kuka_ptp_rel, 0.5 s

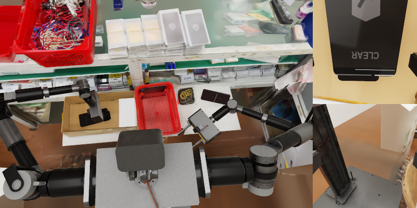R joints -52 30 16 -115 134 62 -95, 171 -182 173, -50 82 -27, 86 50 -9, 81. L joints 0 55 21 -109 98 -70 4, 383 270 56, 1 0 -100, 98 21 1, 82. Camera -33 -34 1250, 36 -2 -93, -7 -100 -1

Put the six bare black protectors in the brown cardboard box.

R: GRIP(82.0)
L: PTP_REL {A1 -7.45, A2 -1.92, A3 -8.19, A4 -7.24, A5 -4.77, A6 -8.96, A7 -3.73}
